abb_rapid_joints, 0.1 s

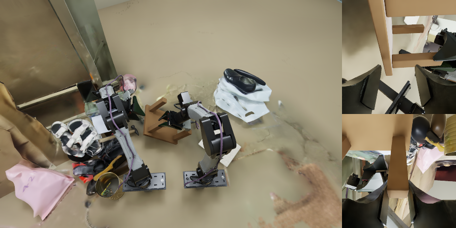R joints 15 94 52 -32 -37 112, 281 56 280, 6 64 -77, -100 5 -3, 30. L joints 23 135 100 -80 49 36, 352 176 241, 5 -80 -59, -5 -60 80, 62. Camera -185 35 1157, 51 -3 -86, -5 -100 1
T_ROB_R: MoveAbsJ [14.6,93.9,51.8,-32.4,-37.3,112.1], vmax, fine, tool0;
T_ROB_R: g_MoveTo 30.2;
T_ROB_L: MoveAbsJ [23.2,134.7,100.4,-79.8,49.1,36.0], vmax, fine, tool0;
T_ROB_L: g_MoveTo 61.6;

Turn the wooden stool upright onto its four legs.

T_ROB_R: g_MoveTo 0.0;
T_ROB_L: MoveAbsJ [23.1,135.2,100.1,-78.2,48.2,35.3], vmax, fine, tool0;
T_ROB_L: g_MoveTo 60.9;
